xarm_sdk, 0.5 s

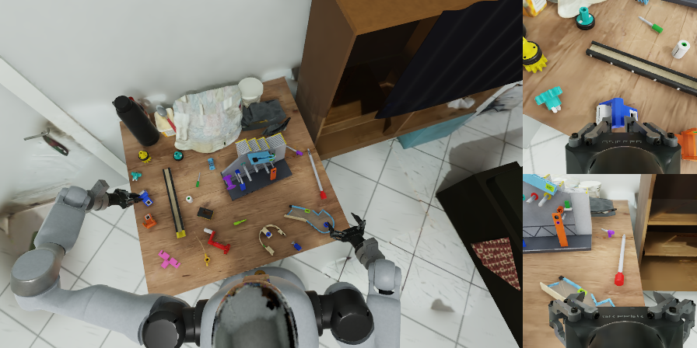R 304 -340 124, 79 21 -58, 26 -97 1, 102. L 476 500 43, 27 -43 -86, -79 -61 6, 19. Camera 78 -21 1264, 36 -2 -93, -8 -100 -1
right.set_servo_cartesian([303.8, -340.2, 124.3, 178.6, -54.8, 16.3])
right.set_gripper_position(850)
left.set_servo_cartesian([476.0, 500.1, 43.0, 176.1, -30.3, -50.7])
left.set_gripper_position(162)

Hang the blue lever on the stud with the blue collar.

right.set_servo_cartesian([321.9, -321.0, 130.6, 190.4, -54.8, 14.7])
right.set_gripper_position(430)
left.set_servo_cartesian([473.8, 492.6, 69.2, 177.2, -30.7, -52.1])
left.set_gripper_position(0)
